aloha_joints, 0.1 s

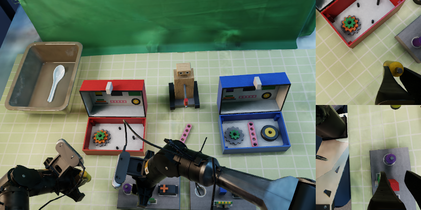R joints 63 109 -83 23 47 -36, 161 136 106, -8 47 -88, 99 -6 -13, 38. L joints 27 56 -32 -26 63 79, 177 294 117, 31 -26 -91, -66 -75 -1, 23. Camera -2 5 851, 49 10 -87, 5 -100 -8
[0.465, 0.971, -0.562, -0.452, 1.104, 1.373, 0.23, 1.092, 1.908, -1.450, 0.400, 0.814, -0.624, 0.38]

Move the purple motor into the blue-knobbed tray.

[0.474, 0.954, -0.563, -0.458, 1.127, 1.379, 0.00, 1.117, 1.946, -1.472, 0.311, 0.772, -0.609, 0.38]
